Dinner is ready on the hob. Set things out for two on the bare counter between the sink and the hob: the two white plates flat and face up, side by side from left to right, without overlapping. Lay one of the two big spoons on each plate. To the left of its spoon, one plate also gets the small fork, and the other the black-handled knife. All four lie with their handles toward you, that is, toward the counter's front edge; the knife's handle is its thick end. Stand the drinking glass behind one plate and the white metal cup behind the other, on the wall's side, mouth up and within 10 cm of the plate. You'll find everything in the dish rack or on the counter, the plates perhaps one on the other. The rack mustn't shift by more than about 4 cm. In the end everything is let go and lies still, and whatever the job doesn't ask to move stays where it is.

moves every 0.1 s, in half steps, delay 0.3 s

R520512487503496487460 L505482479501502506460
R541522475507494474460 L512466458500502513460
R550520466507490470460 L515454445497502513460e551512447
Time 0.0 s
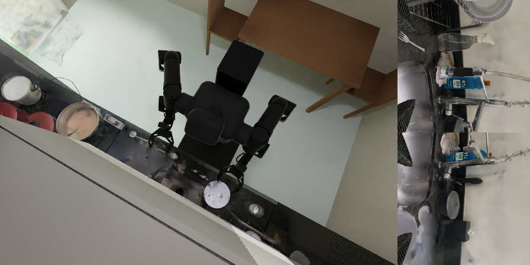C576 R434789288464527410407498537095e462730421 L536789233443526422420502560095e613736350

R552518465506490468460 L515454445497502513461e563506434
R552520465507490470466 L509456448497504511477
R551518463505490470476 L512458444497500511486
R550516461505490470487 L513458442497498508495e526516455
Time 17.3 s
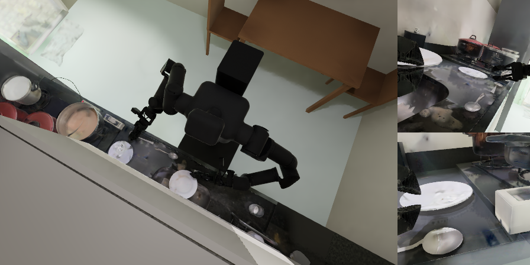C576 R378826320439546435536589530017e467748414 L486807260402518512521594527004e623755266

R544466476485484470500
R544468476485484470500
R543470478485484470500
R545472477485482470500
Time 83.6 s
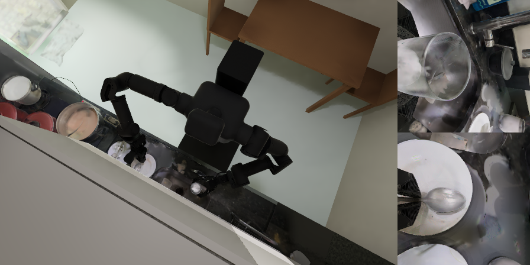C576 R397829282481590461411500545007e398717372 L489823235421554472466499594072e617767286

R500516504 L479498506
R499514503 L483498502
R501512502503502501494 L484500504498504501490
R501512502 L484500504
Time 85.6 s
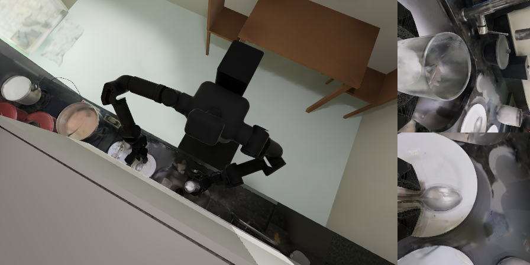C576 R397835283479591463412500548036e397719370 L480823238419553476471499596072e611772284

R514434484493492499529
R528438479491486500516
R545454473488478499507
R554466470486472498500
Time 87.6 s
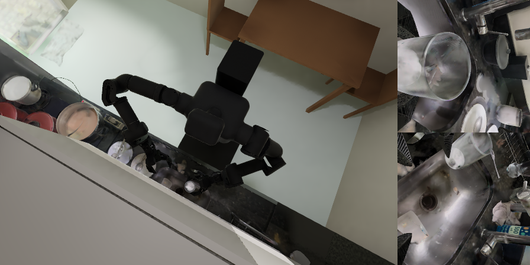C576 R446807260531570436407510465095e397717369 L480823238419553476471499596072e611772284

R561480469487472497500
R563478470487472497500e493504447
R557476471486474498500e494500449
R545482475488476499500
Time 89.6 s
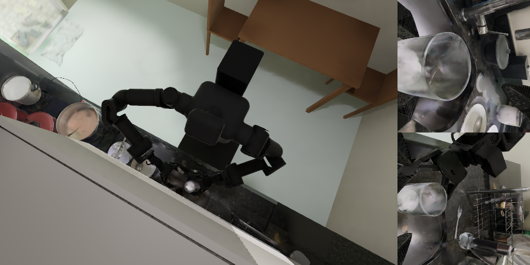C576 R478796246566553447438500422095e395722345 L480823238419553476471499596072e611772284

R512508489
R526516480
R535522476
R536524477
R532522479
R527516482
R521514485
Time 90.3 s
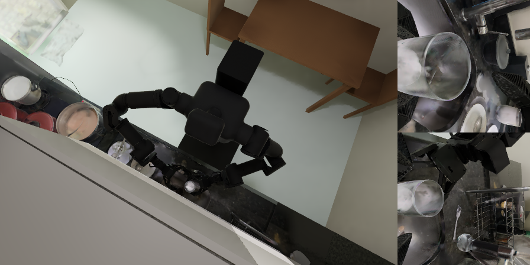C576 R482800242566553447438499422095e396724339 L480823238419553476471499596072e611772284

R513508491
R510506493
R509506491
R511508490
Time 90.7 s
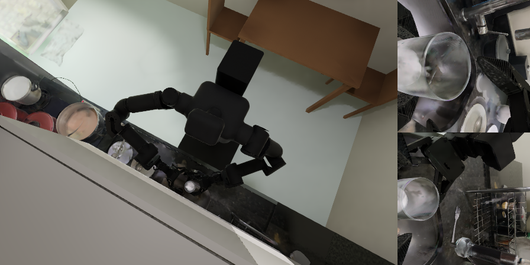C576 R487803239566553447438499422095e397727333 L480823238419553476471499596072e611772284

R512508492
R509506491
R509506491
R505504493
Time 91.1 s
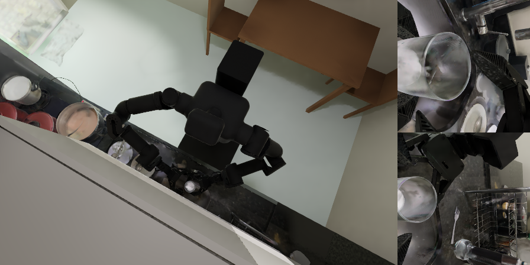C576 R489804237566553447438499422095e398728331 L480823238419553476471499596072e611772284

R504502498
hold
hold
R499498498500500500460
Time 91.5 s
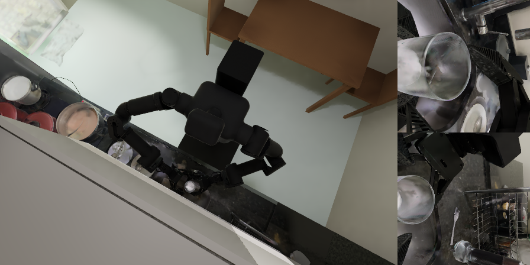C576 R491805236566553447438499422095e399729329 L480823238419553476471499596072e611772284

R499498498500500500460
R499500498500500500460
R500500500500500500460
R500500500500500500460
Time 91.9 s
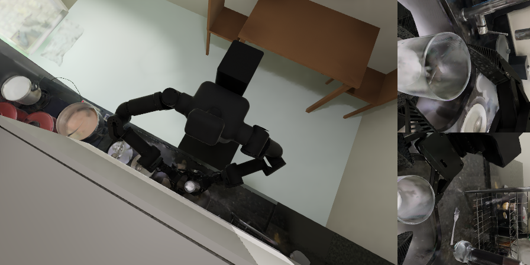C576 R491805236566553447438499422084e399729329 L480823238419553476471499596072e611772284

R500500500500500500460
R500500500500500500460
hold
hold
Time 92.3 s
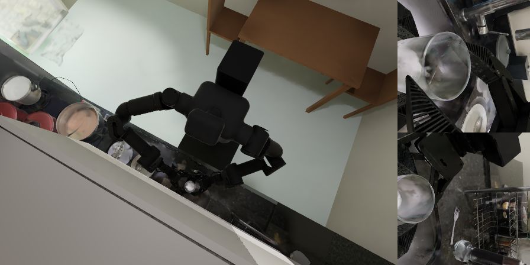C576 R491805236566553447438499422067e399729329 L481823238419553476471499596072e611772284

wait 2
L500498500500500500524
L500498500500500500524
L500500500500500500521
L502504499499500498511
hold
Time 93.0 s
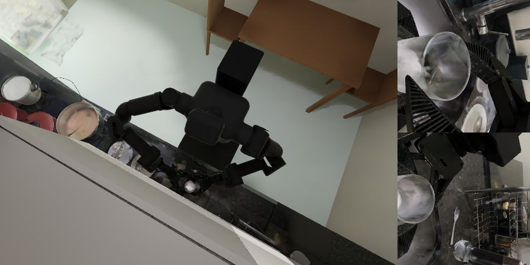C576 R491805236566553447438499422067e399729329 L480823238419553476471499596078e611772284

hold
hold
hold
L518490504
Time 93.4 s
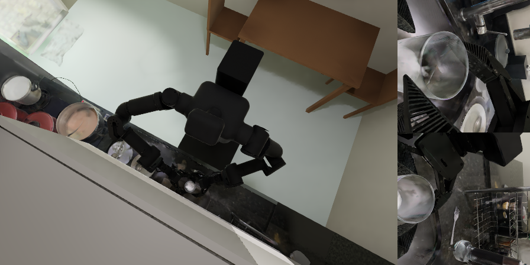C576 R491805236566553447438499422067e399729329 L480822238419553475471500596095e611772284

L534480510
R472500503500502500490 L543474514
R446500505500504500490 L544474516
R424502501500512500490 L543472514
R425502498500518500490 L543474514
R426504500500522500490 L546476506505498504500
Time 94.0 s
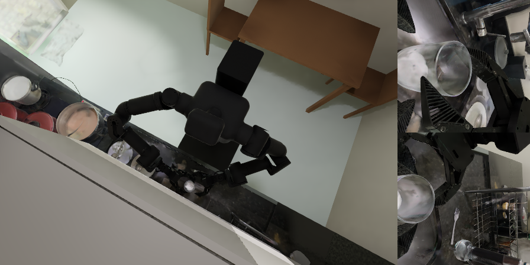C576 R488805237566553447438500422067e398729331 L487819239419553475471500596095e617768285

R428504501500524500490 L547480501509498504500
R431504501500524500490 L547492487513494507500
R430504500500526500490 L542494476515492512500
R430504500502526499490 L544506467520490512500
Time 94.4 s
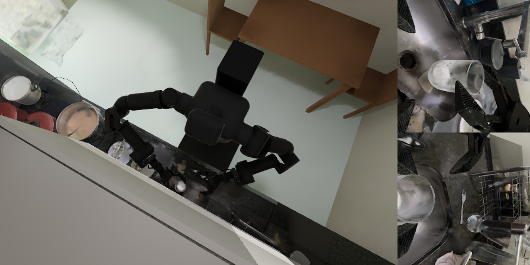C576 R473806236559553439428499430067e396727339 L495813241418552476470497595095e625760287

R431504501502524499490 L538508460522488511500
R432500499500524500490 L534510456520486508500
R430500500500526500490 L530508453518486504500
R430502500500524500490 L526508451517486498500
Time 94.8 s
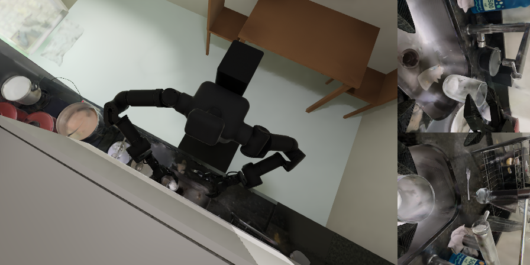C576 R459807236547553429417500444067e395726347 L503812236415548478466483593095e629755291

R430502500500524500490 L521506449517484494500
R428502499498526501490 L517502446515484490500
R429502498498526501490 L515500445513484486500
R430504500500524500490 L512498444512484485500
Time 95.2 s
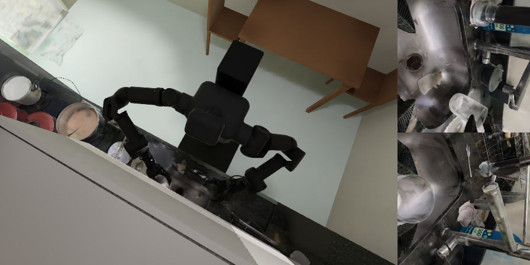C576 R445807235534553422408500460067e395725352 L508815228417550477457469585095e628756291

R428502499500524500490 L510498445511486483500
R427502497500526500490 L509500444509486482500
R428502499500526500490 L508500442507488483500e458530452
R430502500500524500490 L506504445505490484500e457526450
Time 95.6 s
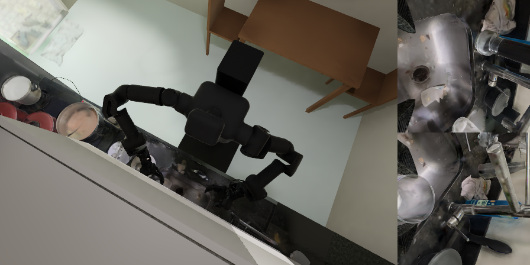C576 R431808235520553417403500477067e395724356 L512817219426562474444465575095e625760284

R428502499500524500490 L505504444504492482500
R428502499498524501490 L506508450504494482500
R428502499498524501490 L507506447501494484500
R430504500500524500490 L506510450501494484500
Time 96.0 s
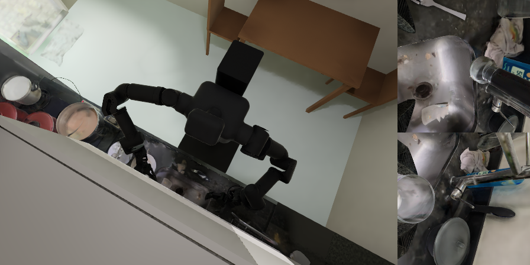C576 R417808235505553415400500495067e395724358 L515819209438574472433470568095e617764274

R429502498501526502490 L507512452501496484500
R431500497501526502490 L507512452501498484500
R434500498498524501490 L507512452501498484500
R434502498498522501490 L505512453499498485500e476480449
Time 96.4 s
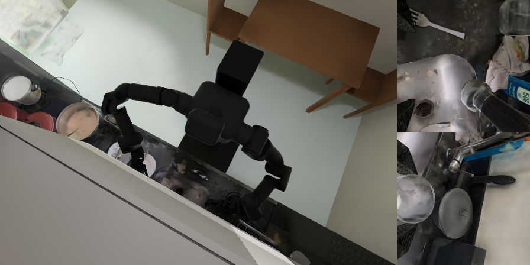C576 R402809235489553416401500512067e395724358 L518822199450582471427478565095e610766264

R439506500500520500490e498498483 L505512457499498485500e484474452
R462502497500512500490e497496486 L508510471499500489500
R470504495498510501490 L504508473498500492500
R469510496498512501490 L508510471497500490500
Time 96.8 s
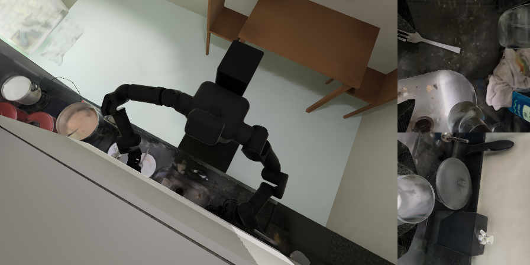C576 R388810235475553419404500529067e395725357 L520825190461587471424487563095e604764255

R470516499500510500490 L504510473500500491500
R482510500500506500490 L503506483e497480477
R490510498 L502504486500500496500e503478479
R495514498 L507506483498500492500
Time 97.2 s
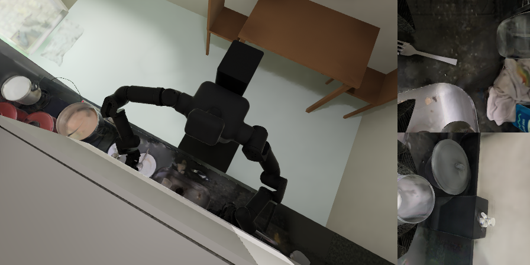C576 R382812234468553421407500537067e395725354 L522827184467590470423493563095e601761249

R497514499 L502504486
R498516501 L502504486500500496500
R498516501500502500490 L503506487500500496500
R498516501 L500504487498500496500e496486484
